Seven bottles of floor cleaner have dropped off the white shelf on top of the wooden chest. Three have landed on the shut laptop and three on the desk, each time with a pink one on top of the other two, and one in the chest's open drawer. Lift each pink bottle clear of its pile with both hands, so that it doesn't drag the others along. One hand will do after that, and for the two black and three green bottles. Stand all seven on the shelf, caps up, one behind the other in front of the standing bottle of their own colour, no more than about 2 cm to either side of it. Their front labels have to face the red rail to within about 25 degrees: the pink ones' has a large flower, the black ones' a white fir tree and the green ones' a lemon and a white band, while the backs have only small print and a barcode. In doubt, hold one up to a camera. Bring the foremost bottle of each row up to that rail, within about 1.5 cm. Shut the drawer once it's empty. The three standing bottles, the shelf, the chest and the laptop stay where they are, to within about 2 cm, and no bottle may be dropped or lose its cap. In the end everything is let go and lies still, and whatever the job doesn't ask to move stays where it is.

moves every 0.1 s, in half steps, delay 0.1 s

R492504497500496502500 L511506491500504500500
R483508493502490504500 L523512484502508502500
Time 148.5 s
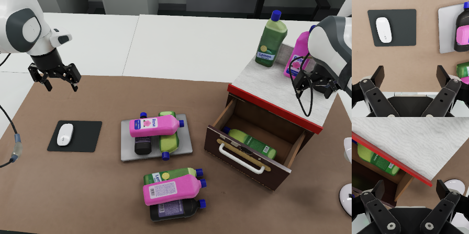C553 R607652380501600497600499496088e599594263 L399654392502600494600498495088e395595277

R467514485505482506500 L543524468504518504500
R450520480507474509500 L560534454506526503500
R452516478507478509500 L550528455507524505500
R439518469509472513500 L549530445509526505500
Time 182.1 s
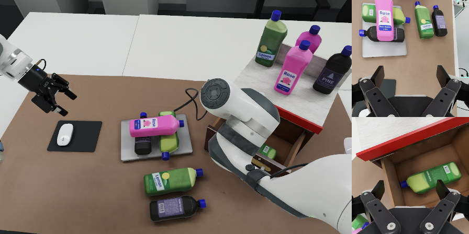C553 R552666378540579546557518420088e582592244 L411657376562576482501476403088e390594272

R414574456474516522500
R428564464478512518500
R424564463476510518500
R422566459476512520500
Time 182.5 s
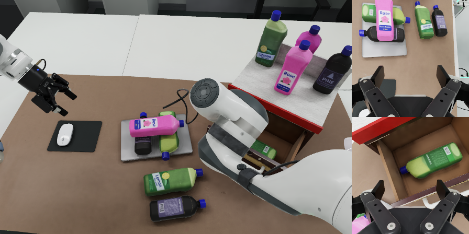C553 R543671373536585540552517416088e583592248 L411657376562576482501476403088e390594272

R411572452474514522500
R428562462476512518500
R426562459475512516500
R422564455474512518500
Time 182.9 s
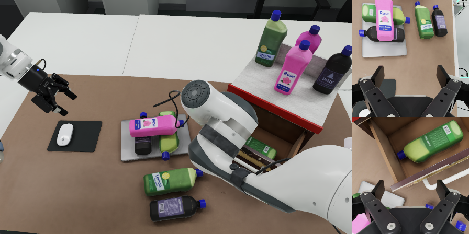C553 R534677368531589534546517413088e583593252 L411657376562576482501476403088e390594272

R411568448472514521500
R428558456473510516500
R426558455473510516500
R421560451471512517500
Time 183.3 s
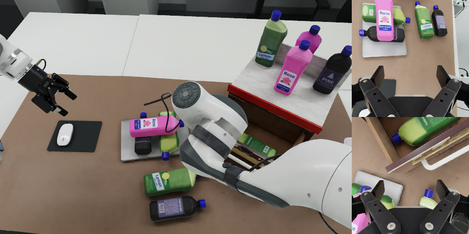C553 R525682363526593527541515410088e584593257 L411657376562576482501476403088e390594272

R411566444470514519500
R427556452473512514500
R425558453471512517500
R421560449469512517500
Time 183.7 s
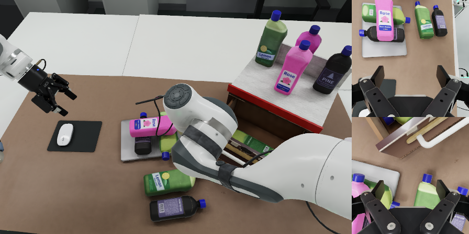C553 R516687359521596520535511407088e584595262 L411657376562576482501476403088e390594272

R412564442468514519500
R429554450471510515500
R427556448469510515500
R425558445467512515500
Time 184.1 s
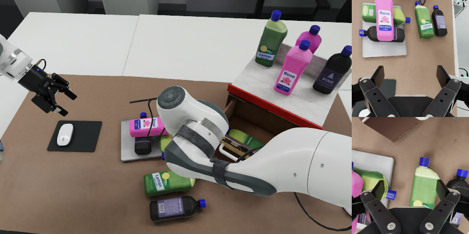C553 R507693354516598512530507405088e584597269 L411657376562576482501476403088e390594272

R414564438465514517500
R429554446469512513500
R431560448467512515500
R431566448463514515500
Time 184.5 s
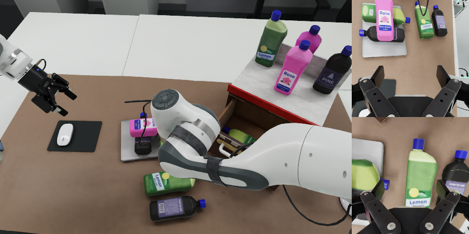C553 R499698348510599503525500403088e583599275 L411657376562576482501476403088e390594272

R429570446461514518500
R440558457467510515500
R449560466471510513500
R457558474475508512500
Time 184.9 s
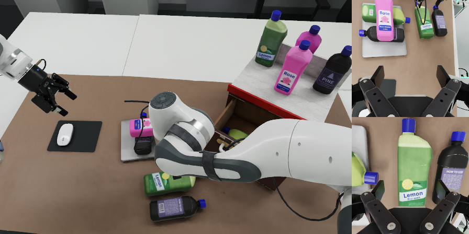C553 R493705344505600492520491402088e583603281 L411657376562576482501476403088e390594272

R463558473477508512500
R465556473479506510500
R470544475481506508500
R474540476483504508500
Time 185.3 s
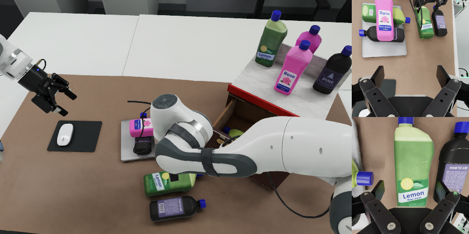C553 R492711343503599487518487403088e583605285 L411657376562576482501476403088e390594272

R474536478485504507500
R476536478486504505500
R476538478486504505500
R476540476488502505500
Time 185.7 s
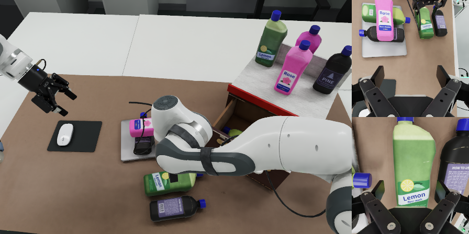C553 R491713343502599486518486403088e582606287 L411657376562576482501476403088e390594272

R478540478488502505500
R480536478488502505500
R482532478488502503500
R484530477488502503500
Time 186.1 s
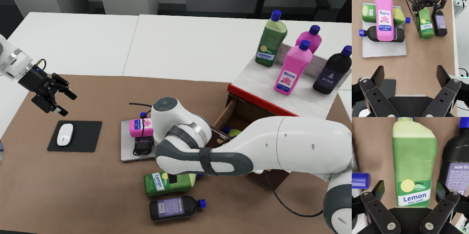C553 R490715343501599486517486403088e582607288 L411657376562576482501476403088e390594272

R484528477490502503500
R484526479490502503500
R484526479490502503500
R484524481490502503500
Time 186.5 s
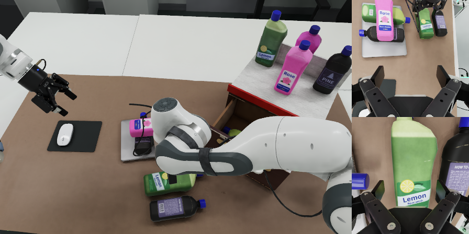C553 R490716342501599484517484403088e582608289 L411657376562576482501476403088e390594272

R487516487492502505500
R491506493494500503500
R496498496
R498492500
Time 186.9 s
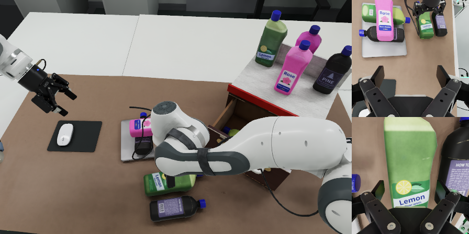C553 R489719340500598481517481403088e581609291 L411657376562576482501476403088e390594272

R498488500
R500490500
R502494500
R506496497
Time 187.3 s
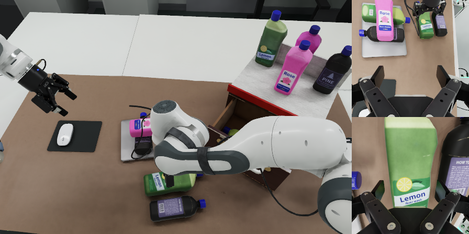C553 R487718341499598481517482403088e581609291 L411657376562576482501476403088e390594272

R508498497
R508498497
R506498499
R504498500
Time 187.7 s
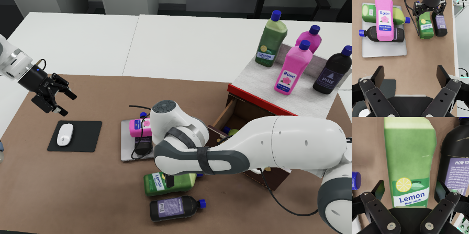C553 R488718340500598481517481403088e581609291 L411657376562576482501476403088e390594272

hold
hold
R502508500
R500518498
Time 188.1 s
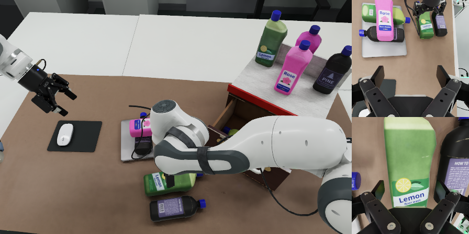C553 R488718340500598481517481403088e581609291 L411657376562576482501476403088e390594272

R500524498
R500530496
R503532492
R507532489
R507530485504500502500
R505530484506502503500
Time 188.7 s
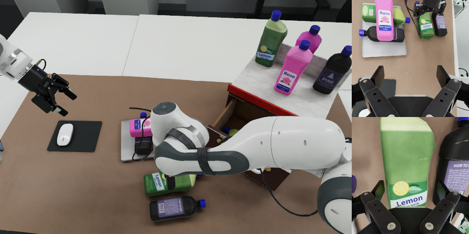C553 R489720339501598479517479404088e581609291 L411657376562576482501476403088e390594272

R505534486511502505500
R505534488514502505500
R507538493522502504500
R512544495526502502500
